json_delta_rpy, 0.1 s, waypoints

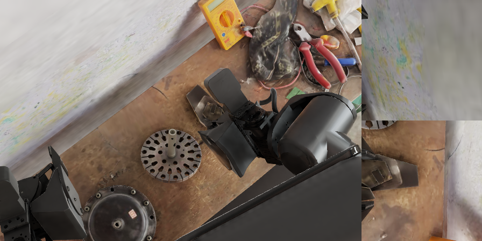R 284 -135 34, 46 8 -88, 18 -98 0, 56. L 373 241 179, 83 -8 -55, -13 -99 -5, 105. Camera 159 33 992, 16 -9 -98, -49 -87 0

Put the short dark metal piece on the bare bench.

{"right": {"position": {"x": -12.6, "y": 1.6, "z": 17.0}, "rotation": {"roll": 0.2, "pitch": 0.4, "yaw": 0.1}, "grip": 0.37}}
